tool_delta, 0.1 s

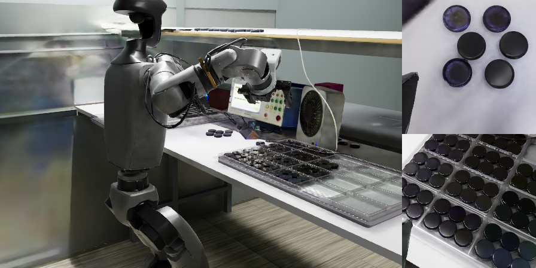R 166 182 991, 35 61 71, 89 2 -46, 82. L 17 296 1507, 65 75 -13, -18 -2 -98, 81. Camera 390, 0 25 97, 100 0 0

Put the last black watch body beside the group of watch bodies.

R500500500500500500500 L503500499500501500501
